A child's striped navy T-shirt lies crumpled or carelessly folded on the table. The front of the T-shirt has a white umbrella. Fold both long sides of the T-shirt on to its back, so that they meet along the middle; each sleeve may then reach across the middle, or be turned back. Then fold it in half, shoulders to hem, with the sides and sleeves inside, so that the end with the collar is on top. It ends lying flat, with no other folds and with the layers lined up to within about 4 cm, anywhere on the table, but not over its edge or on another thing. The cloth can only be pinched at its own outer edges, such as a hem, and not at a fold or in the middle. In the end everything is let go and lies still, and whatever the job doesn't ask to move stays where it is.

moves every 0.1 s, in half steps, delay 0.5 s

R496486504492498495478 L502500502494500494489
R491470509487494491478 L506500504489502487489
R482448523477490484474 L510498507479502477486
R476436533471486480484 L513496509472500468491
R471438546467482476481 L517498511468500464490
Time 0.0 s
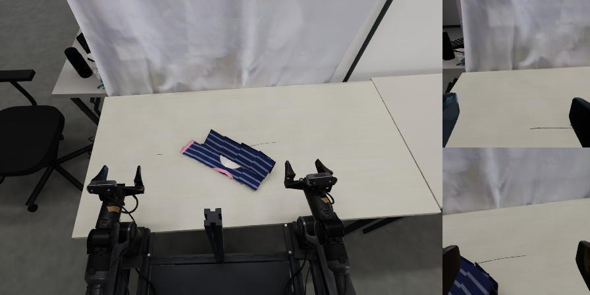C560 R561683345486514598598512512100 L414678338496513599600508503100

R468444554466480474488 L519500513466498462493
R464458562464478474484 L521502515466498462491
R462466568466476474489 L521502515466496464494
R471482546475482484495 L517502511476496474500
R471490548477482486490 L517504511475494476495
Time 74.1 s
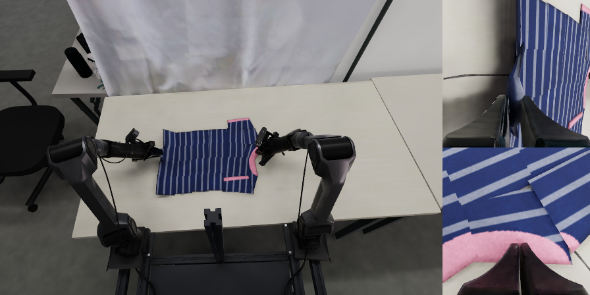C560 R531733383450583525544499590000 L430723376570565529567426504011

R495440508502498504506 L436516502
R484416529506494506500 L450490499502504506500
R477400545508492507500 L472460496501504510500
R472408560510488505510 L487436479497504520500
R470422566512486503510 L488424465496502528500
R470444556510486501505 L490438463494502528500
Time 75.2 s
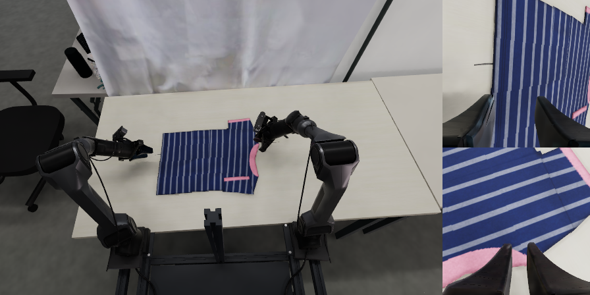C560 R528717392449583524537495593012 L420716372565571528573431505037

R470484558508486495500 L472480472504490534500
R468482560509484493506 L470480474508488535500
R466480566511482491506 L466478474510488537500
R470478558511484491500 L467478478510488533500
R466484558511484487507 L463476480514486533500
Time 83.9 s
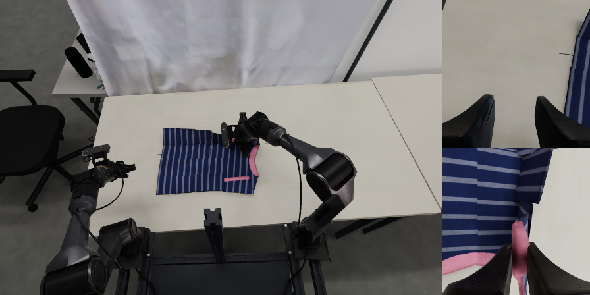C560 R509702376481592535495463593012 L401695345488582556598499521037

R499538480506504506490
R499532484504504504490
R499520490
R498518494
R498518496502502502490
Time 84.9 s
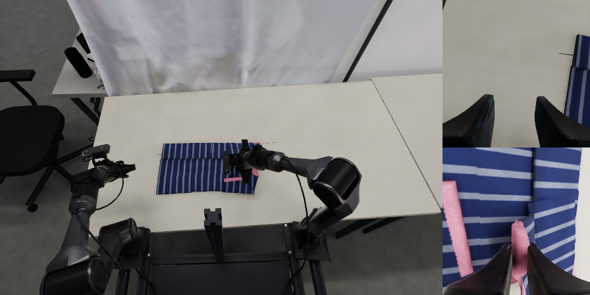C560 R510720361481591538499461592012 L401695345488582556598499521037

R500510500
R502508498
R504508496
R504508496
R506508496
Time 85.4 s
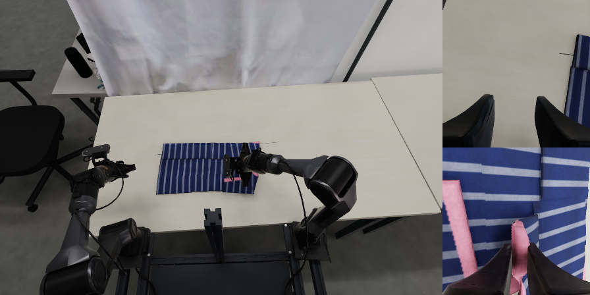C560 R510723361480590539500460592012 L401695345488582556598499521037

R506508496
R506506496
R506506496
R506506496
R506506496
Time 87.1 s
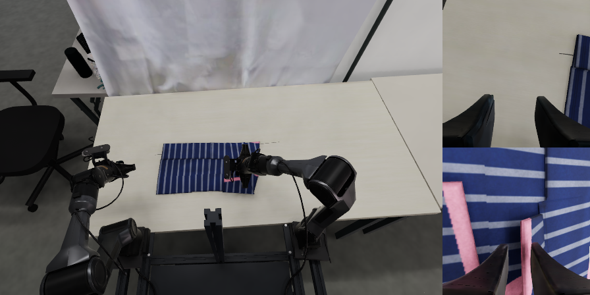C560 R511726359481590538501461592026 L401695345488582556598499521037

R471466480465486512500
R465484484469484516500
R463494490473486516500
R464496496481488517500
R470496506491490515500
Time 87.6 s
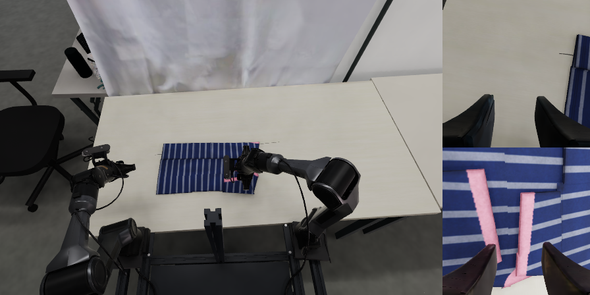C560 R513722354487595527502473596038 L401695345488582556598499521037

R475494512497492514500
R479494519501494512500
R481492521503496512500
R481492521505496510500
R478494523505496510500
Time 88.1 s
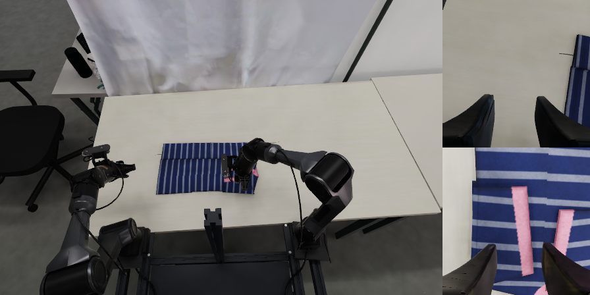C560 R509723347481598501496499600038 L401695345488582556598499521037

R480492525507496510500
R482486527509496511500
R484480529511498511500
R484478529513498509500
R486478527513498509500
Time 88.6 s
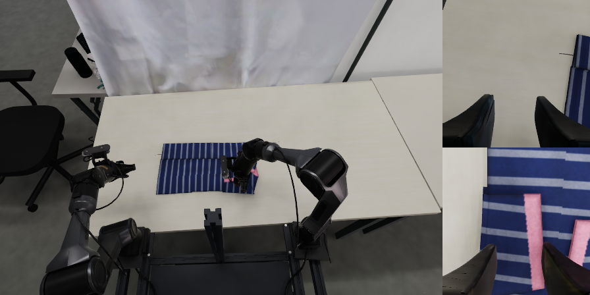C560 R507727345479597493494506600038 L401695345488582556598499521037

R486480527511498509500
R488480523511498509500
R491482517508500507500
R493486510506500504500
R496492504
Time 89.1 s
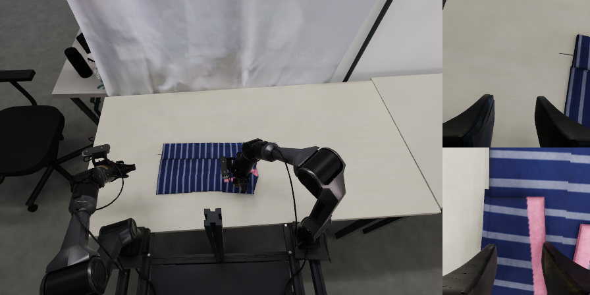C560 R507728345478597492493507600038 L401695345488582556598499521037

hold
hold
hold
hold
R490508503500500500492
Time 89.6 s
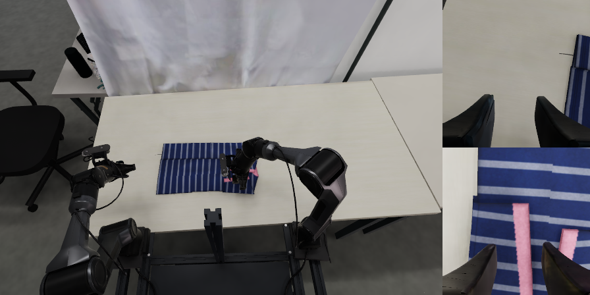C560 R505726348474597496492502600038 L401695345488582556598499521037

R481516509500500500492
R484526507
R490536501
R496538496
R499536492
R503534488
R505534486494498496500
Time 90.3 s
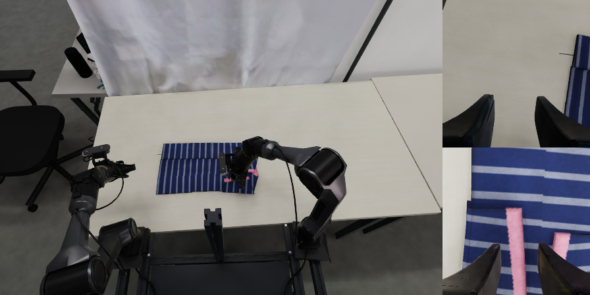C560 R504726350473596498493500600030 L401695345488582556598499521037

R505534486494498496500
R505534488496498496500
R505530488
R505524488496498496470
R505518486496498496470
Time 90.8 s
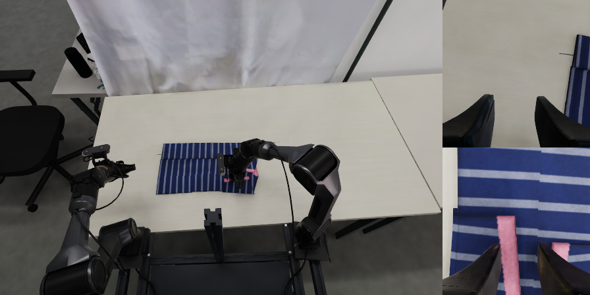C560 R502730352472596499494499600030 L401695345488582556598499521037

R505518488496498496485
R505518486494498496489
R505518486494498496489
R505516486494498496489
R505516488
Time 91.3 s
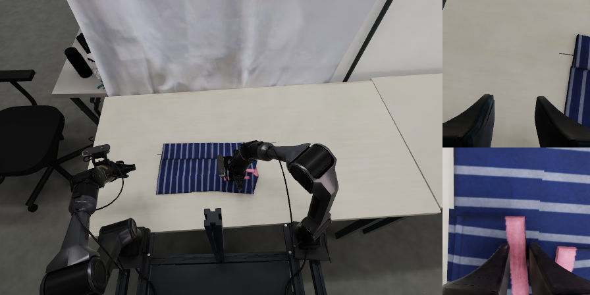C560 R502733351472596499494499600014 L401695345488582556598499521037

R505514488
R505514488
R505514488
R505514488
R505514488
R505514488
R505514488
R505490488497502492490
R505466488497506486490
R505426490497512484490
R506388496497514484490
R503362512505512490490
R505356520510510495490
R505366540522506497490
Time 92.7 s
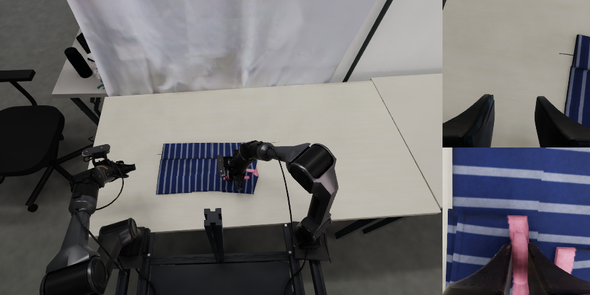C560 R502733351474597499494500600011 L401695345488582556598499521037

R508372559534502498490
R507410577532500498490
R508444587526500500490
R509470583518500501490
R511502583508498501490
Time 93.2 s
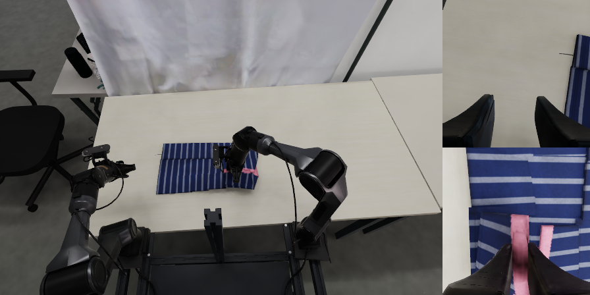C560 R502712352482598500499499600011 L401695345488582556598499521037

R509522585504494500490
R505530582502494502490
R501538576498494506490
R501544572493496508490
R502546568491496507490
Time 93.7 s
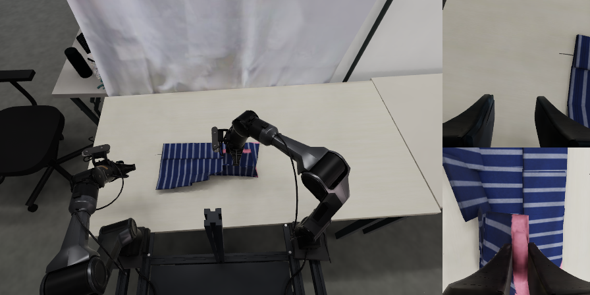C560 R502700366483597516498484599011 L401695345488582556598499521037

R500550558491498507490
R501548546493498508490
R500542538493500508490
R500534534495500508490
R500518528499500508490
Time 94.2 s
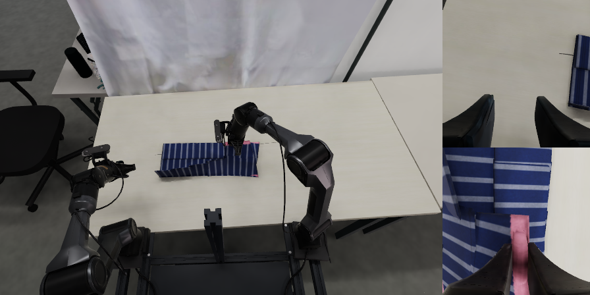C560 R503711380482598511494488599011 L401695345488582556598499521037

R501512522501500508490
R501508520504502506490
R501508516502502506490
R503510514
R505510512
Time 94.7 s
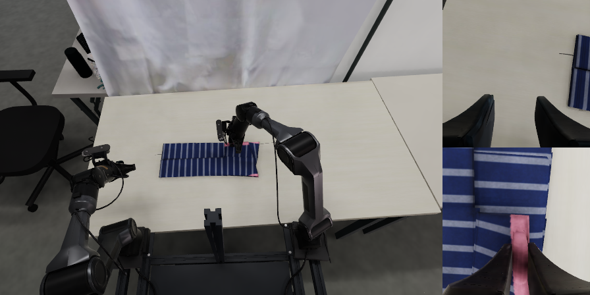C560 R503723386479598502492496600011 L401695345488582556598499521037

R505510510502502504490
R505510510
R505506510
R505500510
R505494508
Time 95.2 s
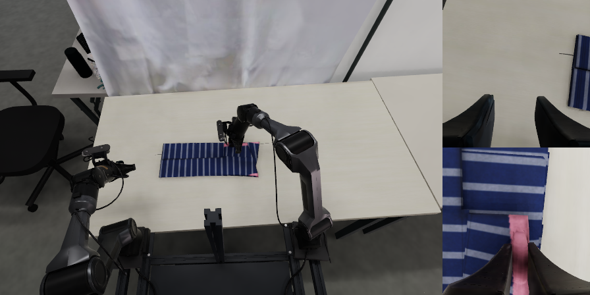C560 R502727388476597502492496600011 L401695345488582556598499521037

R505492508
R505492508
R505492508
R506492506
R504492504
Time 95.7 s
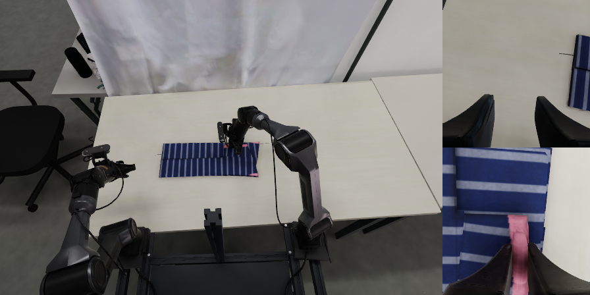C560 R502730389475597502491496600011 L401695345488582556598499521037

R502494504
R500494502
R498494502
R498494502
R498496500
R500496500
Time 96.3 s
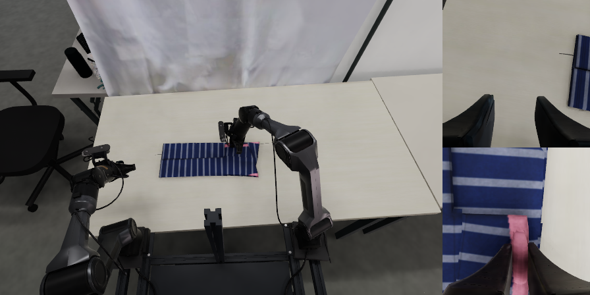C560 R503730389474597502493496600011 L401695345488582556598499521037

hold
hold
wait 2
R500502500500500502527 L503480512
R500502500500500502527 L507458522500504498500
R504486502500502502520 L514444539498506496500
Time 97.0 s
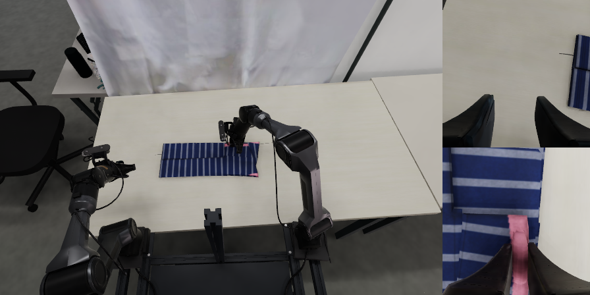C560 R503729390474597503493495600011 L401695345488582556598499521037

R508472503 L519444551494508496500
R512460503500506500500 L526450558492508493500
R508468503 L518472537492504495500
R520460503500512500500 L521478539492504495500
R534450504500516500500 L529480548492506495500
R546440505500522500500 L536472564492508495500
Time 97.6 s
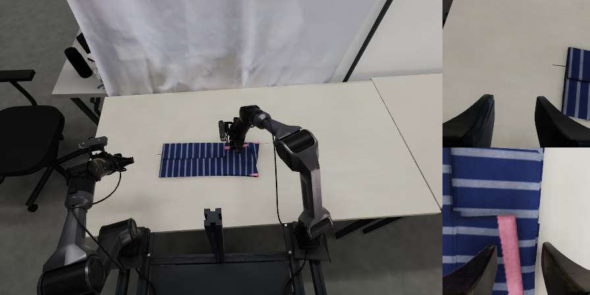C560 R503728390473596503493495600037 L402687350490580559598498519037

R536460502498516498500 L525482546494504498500
R540472497498518498500 L529488544494504498500
R546476495498522498500 L539490551492506497500
R556470496498526500500 L548488563492508497500
R542478497498520500500 L533494544494504498500
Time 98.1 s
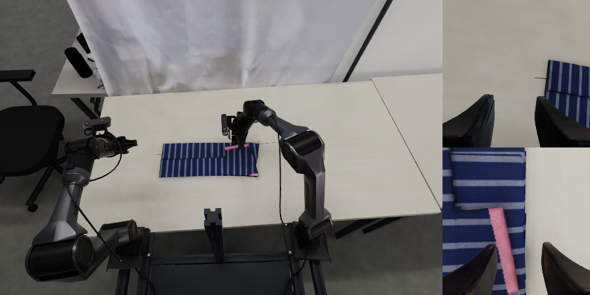C560 R506719391471596507500492600037 L407679360496583556599495514037

R544476495500520500500 L537498543494504498500
R547474491500522500500 L547500547492504497500
R557468492500528500500 L558500558492506497500
R540478497500520500500 L540504539494504500500
R540480495500520500500 L544508537494504500500
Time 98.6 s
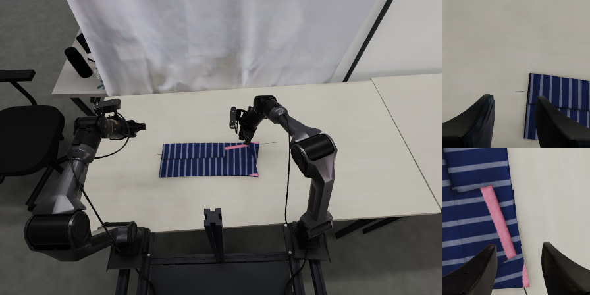C560 R515711392472595513515492598037 L416674373501584554599492510037

R545478489500522500500 L551508541494504500500
R555474488500528500500 L565508550494506500500
R541480493500520500500 L546510535494504500500
R541484491502522500500 L548514531494502500500
R545484487502524502500 L558516534494502500500
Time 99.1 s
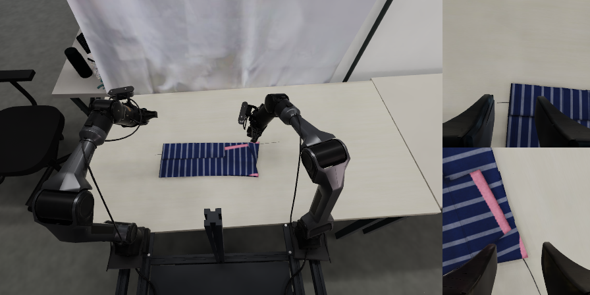C560 R522705391472595517528491596037 L424673382505585552599490507037

R551480485502528502500 L572518541494504500500
R539484492502520500500 L550516527
R537484492502520500500 L553520523496504502500
R543484487502524502500 L561522524496504502500
R549482483504528502500 L574526531496504502500
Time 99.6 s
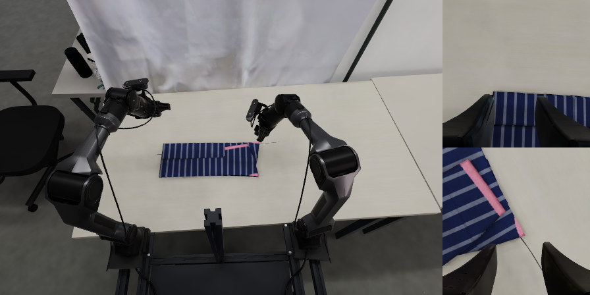C560 R531700388474594523544491590037 L436674391508587549599489504037

R537488490504520502500 L553522521
R537490490504520502500 L553524517496502502500
R541490485504524502500 L561526518496504502500
R547486481504528502500 L577530519494504500500
R533490488502520502500 L555526512
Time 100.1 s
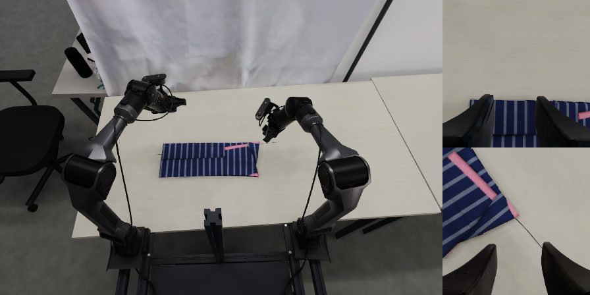C560 R539696385476593528556490582037 L448676397510587547599488501037

R533492486502520502500 L556528508496502502500
R537494482502524502500 L562530508496502502500
R546492477504528502500 L577536511496504502500
R533494486504520502500 L556530506
R533494484504520502500 L554532502
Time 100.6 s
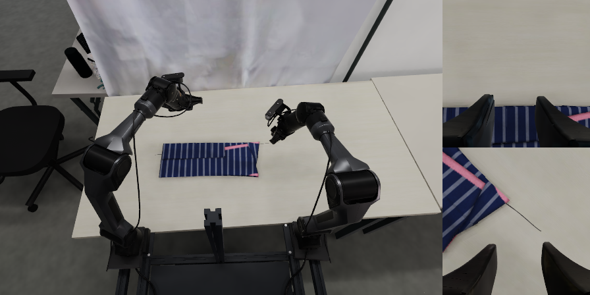C560 R546693382478592534568489573037 L461680401512588545599487498037

R535494480504524502500 L560534502498502502500
R542494475504528504500 L574540501498504502500
R531496484504522502500 L554532500
R531498484504520502500 L554534496
R533500480504524502500 L559536494498502504500
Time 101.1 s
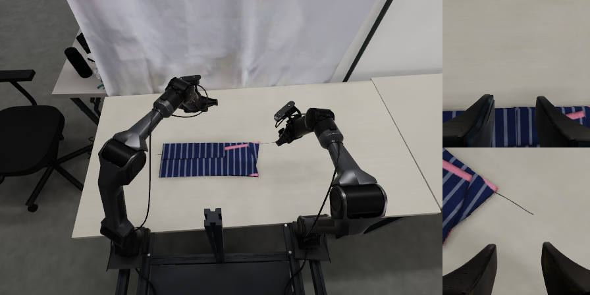C560 R553691378482591538578490562037 L474685403514589543599487496037

R538500474506528504500 L573542491498504502500
R527500482504520502500 L553534491
R527500482504520502500 L551536487
R531500478504522502500 L557540488498502502500
R536502472506528504500 L569546484
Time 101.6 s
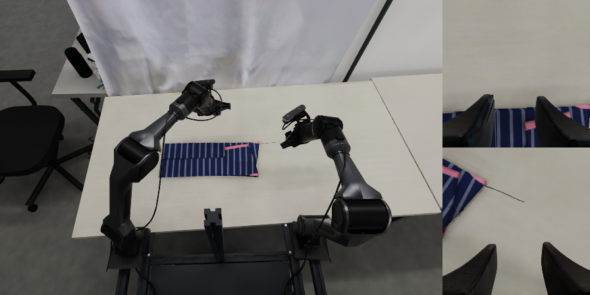C560 R559690373485589543586491549037 L486691403515590542599486494037

R527502482504520502500 L551536485
R525504482504520502500 L549538481498502504500
R529504480506522502500 L553542479498504504500
R534506472506528504500 L564548476
R525504482504520502500 L545540479
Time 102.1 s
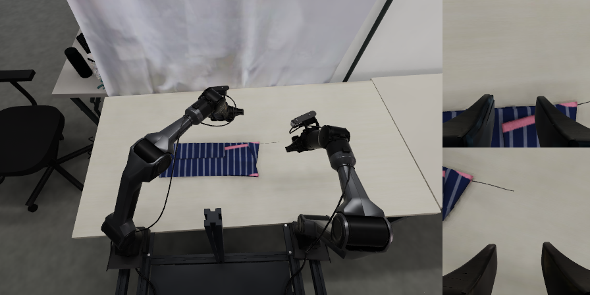C560 R564690368489587548593492535037 L499698401516590540599486492037

R523506481504520502500 L546540477498502502500
R526506478506522502500 L550544475
R530508472508528505500 L558550472500502502500
R523506481506520502500 L544540475
R521508481506520502500 L542542473500504504500
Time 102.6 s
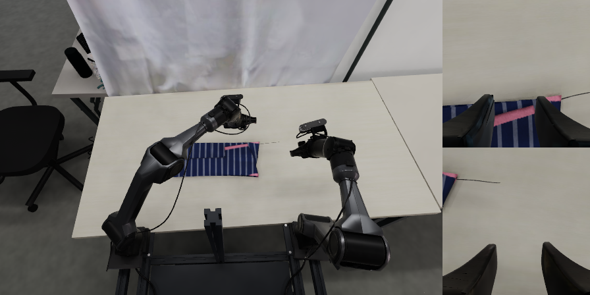C560 R569691362494585552598494520037 L511706398517591539598486489037

R521510479506520502500 L540542475
R523510479506522502500 L540542475500502502500
R521508481504518502500 L536540472
R517506489504514502500 L527530480
R513504491502512500500 L521524485
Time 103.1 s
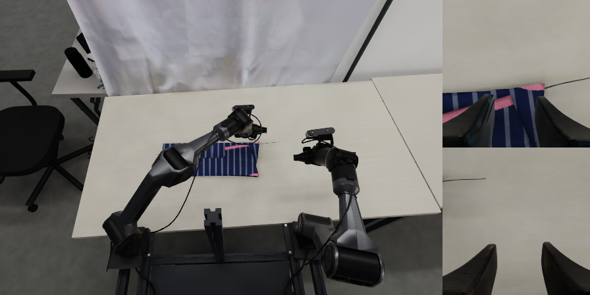C560 R573692357499583556600497506037 L521714392518591537598486487037

R510504493502510500500 L517522489
R510504493504510502500 L515522489
R508504495502508500500 L515522491502502502500
R508504497502508500500 L515518491
R508502497502506500500 L514516493
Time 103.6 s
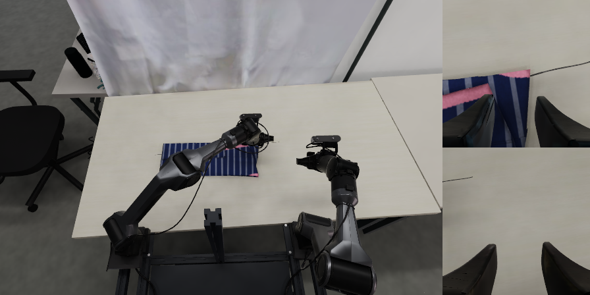C560 R577694353504581558600498495037 L528721388518592536598487486037

R508502497502506500500 L514516493
R506502496 L514514495
R504502498 L510510497
R504500500 L508506499
R504500502 L506504500
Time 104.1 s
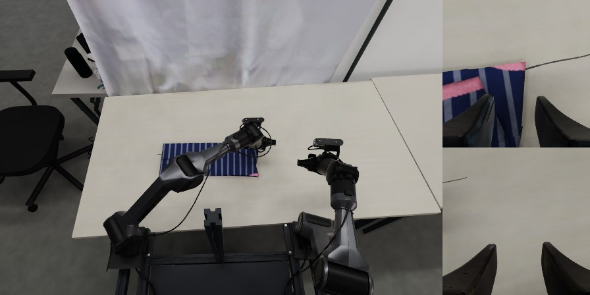C560 R578694351507581559599500489037 L530725386517592536598487486037

R504500502 L506504500
R504500502 L506504500
R504500502 L504504498
L504502500
hold
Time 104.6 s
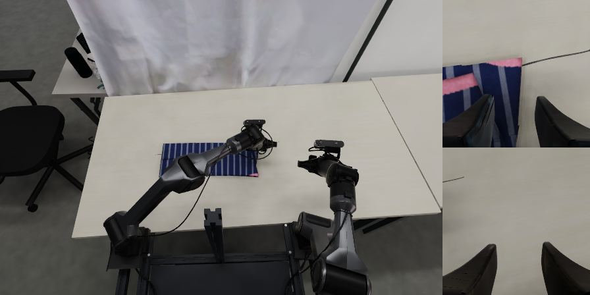C560 R578695350508580559599500487037 L531726385517592536598488486037

hold
hold
hold
hold
L502508502499502492490
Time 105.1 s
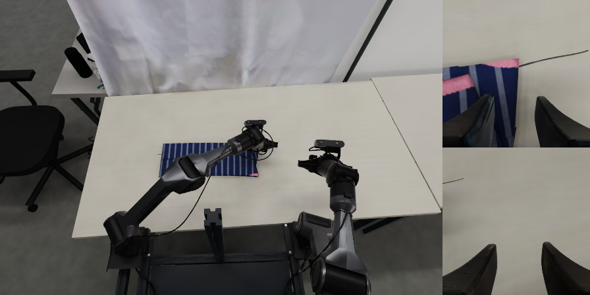C560 R579695351508580559599500487037 L532727385517591537598487486037

L504516506497504484490
L504524506497504486495
L504518506497502490500
L502510506498502494500
L500512504
L498518502
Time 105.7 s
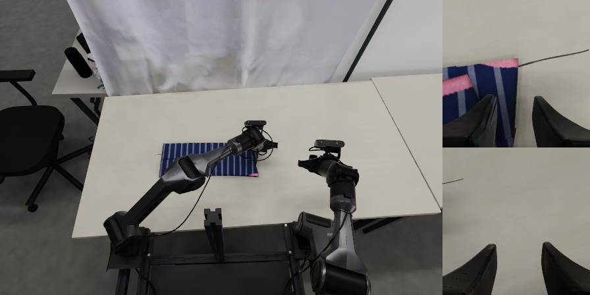C560 R579695351508580559599500487037 L532728385518591537598486485030

L496520502
L496522502
L494520502498500500482
L494518502498500500482
L494516502498498500481
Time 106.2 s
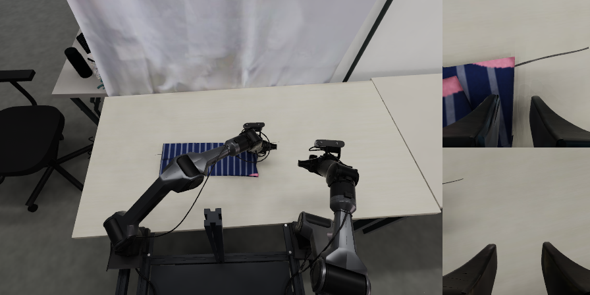C560 R579695351508580559599500487037 L533732385524590536597481483028

L492516499496498502487
L492514499496498502489
L492514499498500502489
L492514499498500502489
L492514499
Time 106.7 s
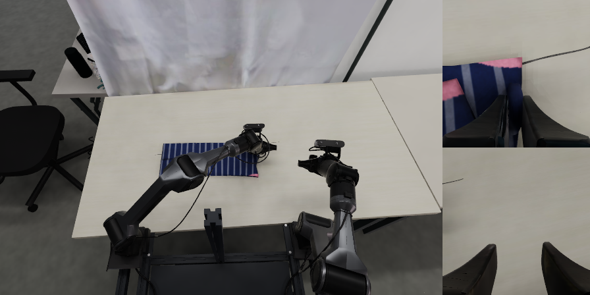C560 R579695351508580559599500487037 L534733385525590536596480483012

L492512499
L494512500
L494510500
L494510500
L494510500
L494510500
L494510500
L494510500
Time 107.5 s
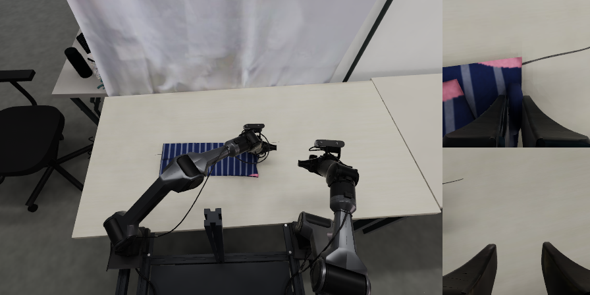C560 R579695351508580559599500487037 L534733385526590536596480483012

L494510498
L494510498
L494508498
L492484497
L490460497502498502490
L482418497506498502490
L480376497508498499490
L474342502514496497490
L468328506516496493490
L452336505516494495490
L438348504514494495490
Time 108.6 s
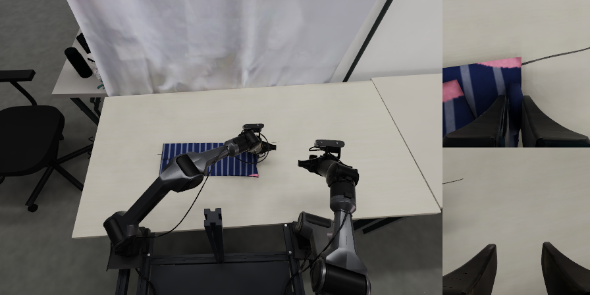C560 R579695351508580559599500487037 L533733385525590536597480483012

L423358507514492495490
L413364510514490495490
L403374514513490489490
L395384515511492483490
L403406516510494477490
